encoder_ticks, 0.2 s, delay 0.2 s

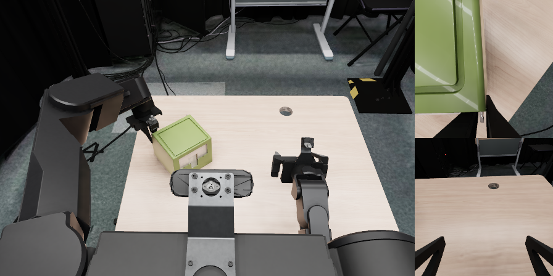R joints 2 5 -1 -112 -6 -1 44, 443 -222 125, 92 2 -39, 1 -100 -3, 99. L joints 81 -18 -115 42 -42 -49 72, 538 209 80, -32 -21 -92, -56 83 0, 9. Camera -94 -10 846, 64 4 -77, 3 -100 -3
2069,2100,2034,771,1976,2036,2544,99,2964,1844,740,2529,1571,1490,2866,9

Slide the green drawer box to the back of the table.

2069,2100,2034,771,1976,2036,2544,99,2959,1843,745,2529,1576,1490,2871,0
